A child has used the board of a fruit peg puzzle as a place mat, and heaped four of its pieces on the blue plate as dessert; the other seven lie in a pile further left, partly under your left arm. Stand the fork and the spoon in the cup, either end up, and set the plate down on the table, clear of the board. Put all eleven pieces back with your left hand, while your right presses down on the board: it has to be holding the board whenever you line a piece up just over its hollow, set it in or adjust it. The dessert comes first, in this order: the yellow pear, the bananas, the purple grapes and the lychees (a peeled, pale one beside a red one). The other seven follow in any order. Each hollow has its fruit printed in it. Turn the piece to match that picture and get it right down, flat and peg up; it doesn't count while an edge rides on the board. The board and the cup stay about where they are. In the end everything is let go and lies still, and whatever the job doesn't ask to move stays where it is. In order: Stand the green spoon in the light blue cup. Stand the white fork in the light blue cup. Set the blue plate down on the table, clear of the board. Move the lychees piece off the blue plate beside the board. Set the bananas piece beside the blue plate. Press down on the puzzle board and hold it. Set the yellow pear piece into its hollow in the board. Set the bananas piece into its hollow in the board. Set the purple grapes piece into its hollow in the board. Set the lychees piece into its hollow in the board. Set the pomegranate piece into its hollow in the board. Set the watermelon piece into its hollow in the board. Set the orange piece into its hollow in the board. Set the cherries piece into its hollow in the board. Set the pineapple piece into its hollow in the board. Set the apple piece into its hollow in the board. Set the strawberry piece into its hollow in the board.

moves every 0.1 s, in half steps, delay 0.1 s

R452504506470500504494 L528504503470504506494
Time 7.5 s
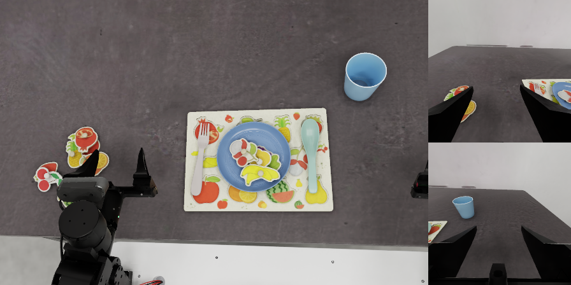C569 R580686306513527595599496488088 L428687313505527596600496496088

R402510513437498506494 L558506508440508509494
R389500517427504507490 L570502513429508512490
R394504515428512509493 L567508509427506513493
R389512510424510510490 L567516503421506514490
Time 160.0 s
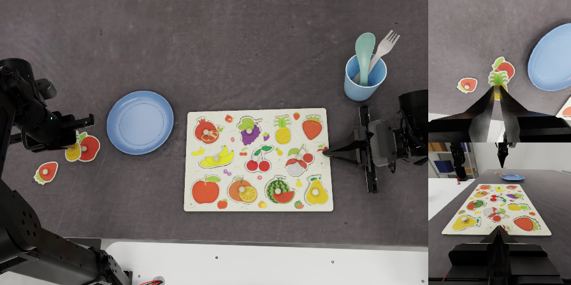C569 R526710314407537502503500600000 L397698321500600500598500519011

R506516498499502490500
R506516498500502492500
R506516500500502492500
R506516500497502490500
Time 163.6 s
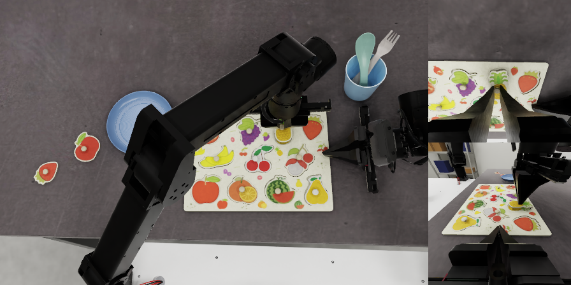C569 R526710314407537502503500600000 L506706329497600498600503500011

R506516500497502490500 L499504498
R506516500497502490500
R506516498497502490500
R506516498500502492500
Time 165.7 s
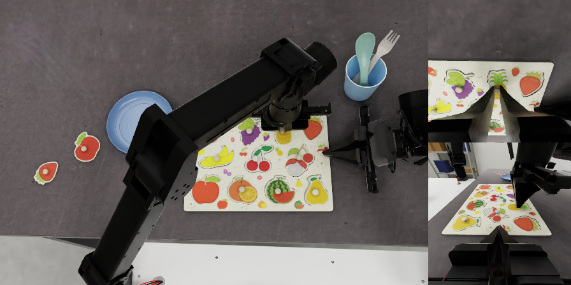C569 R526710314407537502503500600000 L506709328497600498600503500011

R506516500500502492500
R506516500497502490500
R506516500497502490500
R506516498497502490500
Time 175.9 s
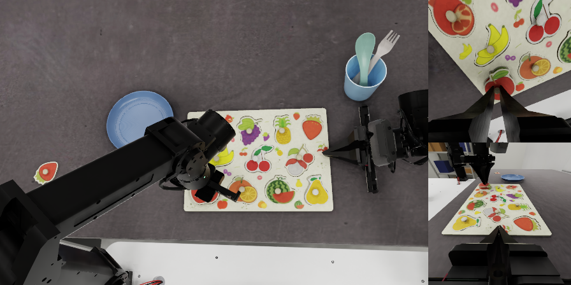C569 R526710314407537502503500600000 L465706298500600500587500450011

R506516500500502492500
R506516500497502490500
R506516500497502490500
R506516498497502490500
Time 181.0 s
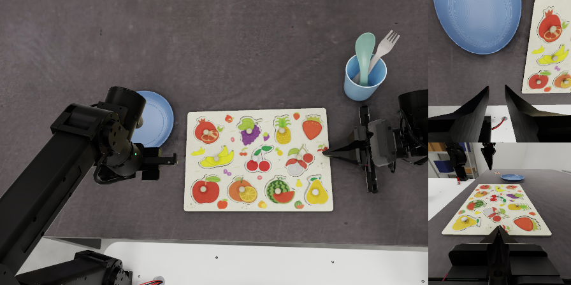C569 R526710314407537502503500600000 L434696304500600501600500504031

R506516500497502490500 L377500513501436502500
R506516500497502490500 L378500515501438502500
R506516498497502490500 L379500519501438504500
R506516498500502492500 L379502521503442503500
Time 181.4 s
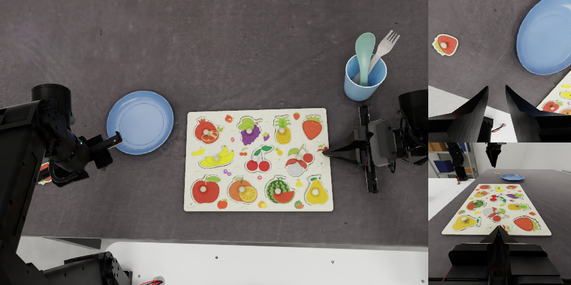C569 R526710314407537502503500600000 L410696307498600500588501547032

R506516500500502492500 L381504519503442503500
R506516500497502490500 L392516516503450503500
R506516498497502490500 L407526514503460503500
R506516498497502490500 L427536513503472503500
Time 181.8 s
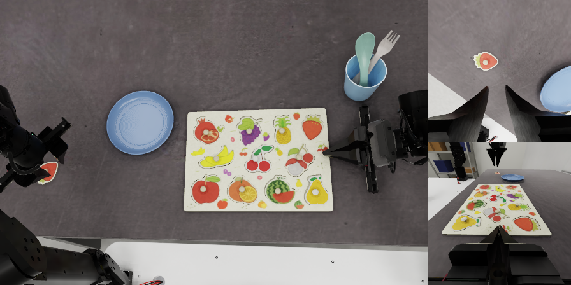C569 R526710314407537502503500600000 L389698310497600500567502575032

R506516500498502492500 L439538512503478503500
R506516500497502490500 L465522507501488502500
R506516498497502490500 L483506505501494502500
R506516498499502490500 L495498503
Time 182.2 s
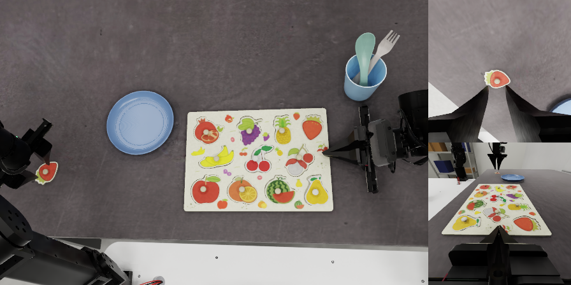C569 R526710314407537502503500600000 L379704311497600500557502582032

R506516500500502492500
R506516500498502492500
R506516500498502492500
R506516498497502490500
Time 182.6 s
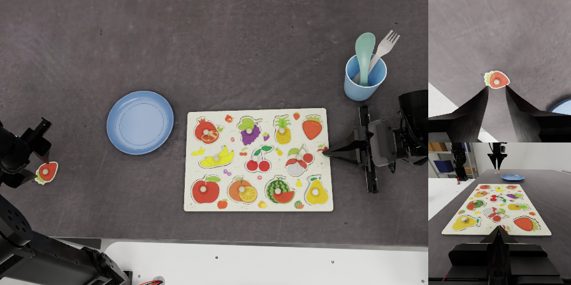C569 R526710314407537502503500600000 L379704311497600500557502582032

R506516500499502490500
R506516500499502490500
R506516500499502490500
R506516498499502490500
R506516498499502490500
R506516500497502490500
R506516500497502490500
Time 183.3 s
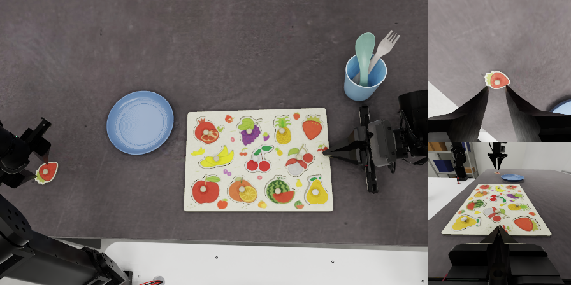C569 R526710314407537503503500600000 L379704311496600500557502582032

R506516498498502492500
R506516498498502492500 L498514501500500500490
R506516500498502492500 L496526501502500499490
R506516500498502492500 L498528501501500498493
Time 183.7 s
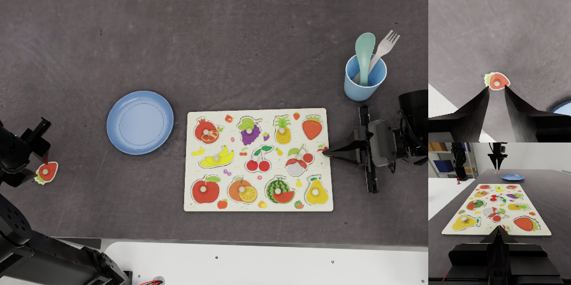C569 R526710314407537502503500600000 L379705311496600500556502583026

R506516498497502490500 L498524501
R506516498499502490500 L502520501
R506516500499502490500 L504516499
R506516500497502490500 L504510499
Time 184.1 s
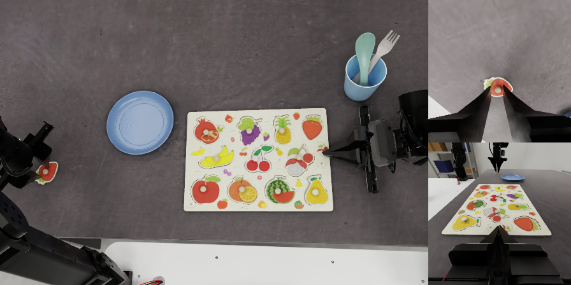C569 R526710314407537502503500600000 L378709311496600500556502583022

R506516500497502490500 L504504501
R506516498497502490500 L504502499
R506516498500502492500 L504502499
R506516500500502492500 L504502499
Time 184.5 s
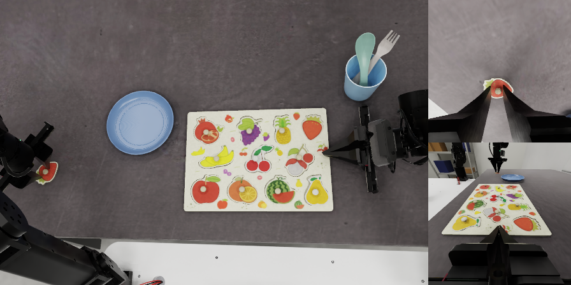C569 R526710314407537502503500600000 L378710311496600500556502583022

R506516500497502490500 L504502499499502498478
R506516500497502490500 L504502499499500498478
R506516498497502490500 L504502499500500500490
R506516498500502492500 L504502499500500500490
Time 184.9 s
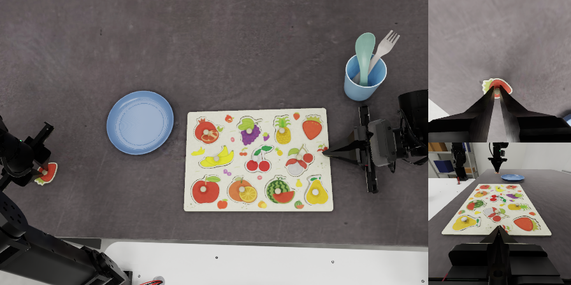C569 R526710314407537502503500600000 L378710311496600501556502583011

R506516500500502492500 L504502499500500500490
R506516500497502490500 L504492499
R506516500497502490500 L504484499
R506516498497502490500 L504466501499500498490
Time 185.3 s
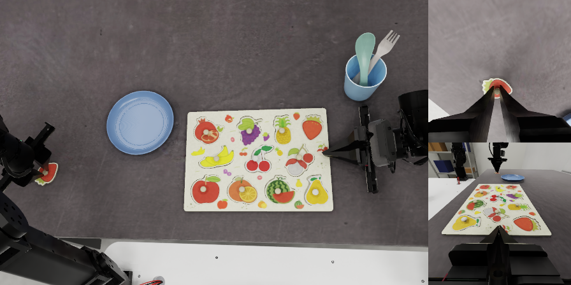C569 R526710314407537503503500600000 L378710311496600501556502583011

R506516498498502492500 L505452505
R506516500500502492500 L516446504499500498490
R506516500500502492500 L523446502498500494490
R506516498497502490500 L516464500
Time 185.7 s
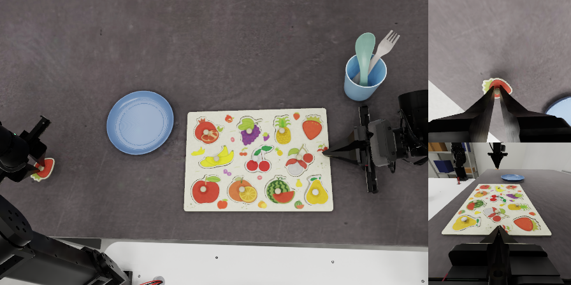C569 R526710314407537502503500600000 L380701312498600500557501582011

R506516500497502490500 L506484498
R506516500497502490500 L502496499
R506516498498502492500 L499496502
R506516498500502492500 L499496502
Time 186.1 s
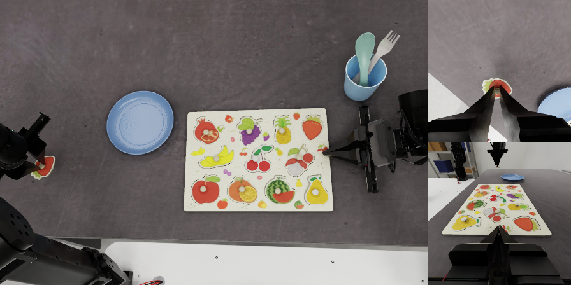C569 R526710314407537502503500600000 L382699311500600500557500582011

R506516500500502492500 L499496502
R506516500497502490500 L499496502
R506516500497502490500
R506516498497502490500
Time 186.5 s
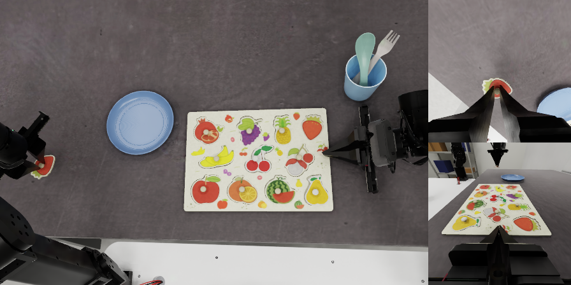C569 R526710314407537502503500600000 L382698312500600500557500582011

R506516498499502490500
R506516498497502490500
R506516500498502492500
R506516500498502492500
R506516498498502492500 L549502506500528500490
R506516498499502490500 L599502513500558500490
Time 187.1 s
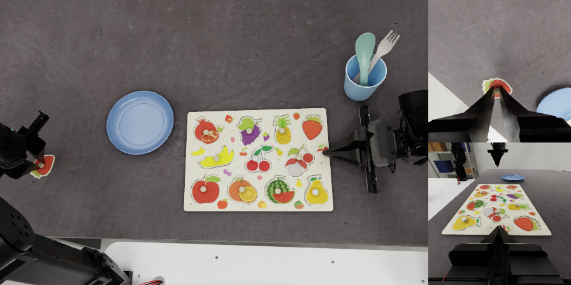C569 R526710314407537502503500600000 L382698312500600500557500582011

R506516500499502490500 L626502515500578500490
R506516500497502490500 L626504515500582500490
R506516498497502490500 L624504515500584500490
R506516498497502490500 L624504515500586500490
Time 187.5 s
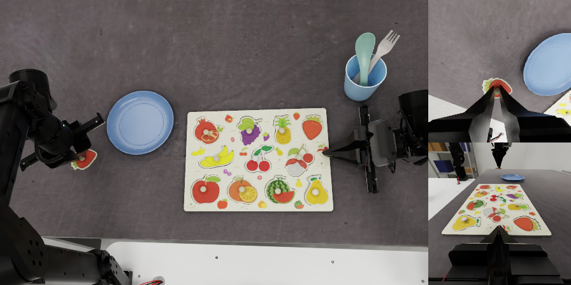C569 R526710314407537502503500600000 L404698315500600501586500550011

R506516500498502492500 L623504513500586500490
R506516500498502492500 L623504513500584500490
R506516498497502490500 L622502518501584498490
R506516498499502490500 L623502520501584498490
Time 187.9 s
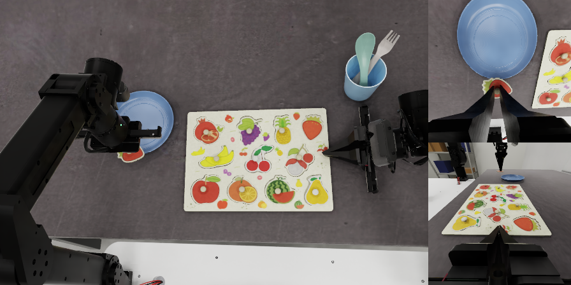C569 R526710314407537502503500600000 L432698318500600500599500490011

R506516500499502490500 L624502517502578499490
R506516500497502490500 L626502517502574499490
R506516500497502490500 L624502517502566499490
R506516498498502492500 L624502515502560499490
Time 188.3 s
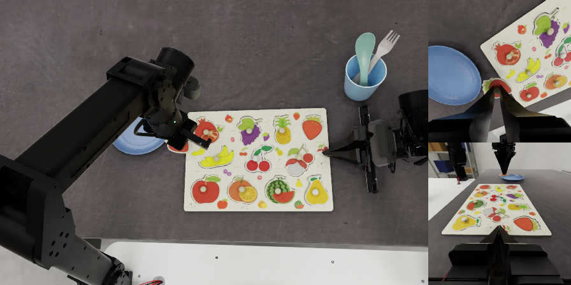C569 R526710314407537502503500600000 L457698322501600501582500443011

R506516498500502492500 L623502513500556500490
R506516500500502492500 L621504514500556500490
R506516498497502490500 L621504514500558500490
R506516500497502490500 L621504512500558500490
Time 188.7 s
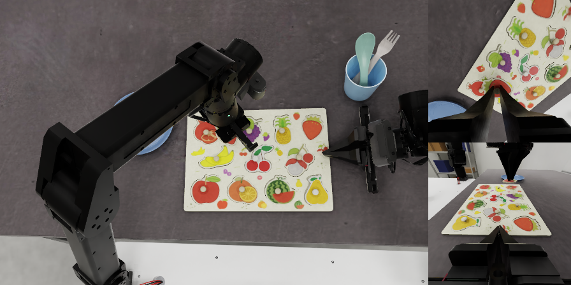C569 R526710314407537503503500600000 L482698326502600502556500417011

R506516500497502490500 L621506512499558502490
R506516498497502490500 L618508510499556502490
R506516498498502492500 L605516508499552502490
R506516500498502492500 L594524504499546502490
